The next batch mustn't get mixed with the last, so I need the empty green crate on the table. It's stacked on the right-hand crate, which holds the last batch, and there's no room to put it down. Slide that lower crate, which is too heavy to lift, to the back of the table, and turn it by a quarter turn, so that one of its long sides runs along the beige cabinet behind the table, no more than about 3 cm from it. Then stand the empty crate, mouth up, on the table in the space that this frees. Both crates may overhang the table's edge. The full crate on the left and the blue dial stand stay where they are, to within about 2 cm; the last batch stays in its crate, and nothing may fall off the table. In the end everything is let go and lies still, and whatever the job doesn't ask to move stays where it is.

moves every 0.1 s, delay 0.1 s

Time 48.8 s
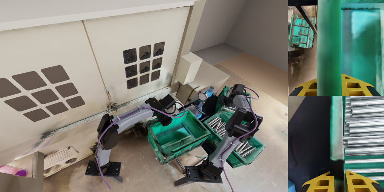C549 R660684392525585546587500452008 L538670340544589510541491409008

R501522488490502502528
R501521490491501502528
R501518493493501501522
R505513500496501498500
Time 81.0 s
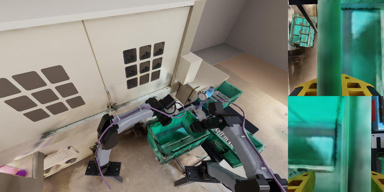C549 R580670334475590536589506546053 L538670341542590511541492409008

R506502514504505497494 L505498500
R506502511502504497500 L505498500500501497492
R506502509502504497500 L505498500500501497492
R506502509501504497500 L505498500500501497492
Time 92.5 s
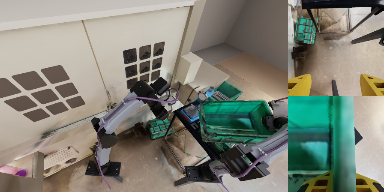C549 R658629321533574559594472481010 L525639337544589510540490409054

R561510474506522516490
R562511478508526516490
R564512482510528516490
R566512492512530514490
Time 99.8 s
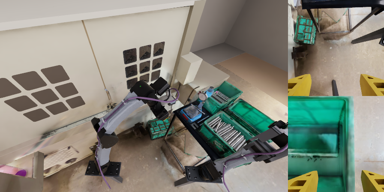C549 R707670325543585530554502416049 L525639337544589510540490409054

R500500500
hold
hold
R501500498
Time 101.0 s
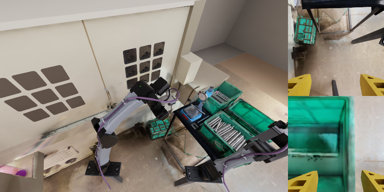C549 R707670326543585530554502416049 L525639337544589510540490409054

R502500498
R501500498
R501500498
R501500498
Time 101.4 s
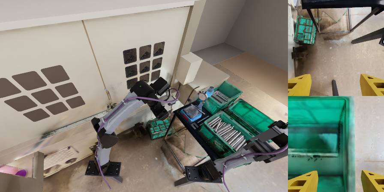C549 R707670326543585530554502416049 L525639337544589510540490409054

done
